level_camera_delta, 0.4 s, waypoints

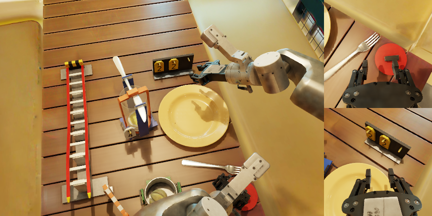R 108 678 512, -56 65 51, 67 0 74, 32. L 188 727 182, 47 75 46, 69 2 -73, 45. Camera 809, 0 87 50, 100 0 0

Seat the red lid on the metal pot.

R498500500500500500499 L534535490498494501501
